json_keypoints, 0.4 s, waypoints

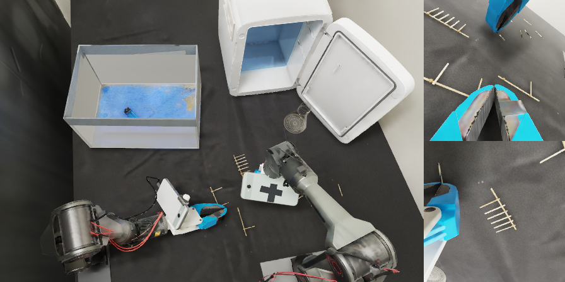R 256 -204 21, 1 -1 -100, 12 99 -1, 1. L 149 -66 20, 34 -82 -46, -70 -55 46, 0. Camera 20 -30 968, 36 1 -93, 7 -100 1
{"right": {"points": [255.4, -203.6, 141.2, 255.1, -214.7, 21.2, 257.6, -194.0, 21.1]}, "left": {"points": [108.7, 32.2, 74.9, 142.3, -71.8, 24.3, 156.3, -60.9, 15.2]}}

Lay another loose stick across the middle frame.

{"right": {"points": [235.6, -135.8, 157.0, 229.9, -140.5, 36.8, 241.7, -124.4, 37.3]}, "left": {"points": [108.7, 32.2, 74.8, 142.3, -71.8, 24.4, 156.3, -60.9, 15.2]}}
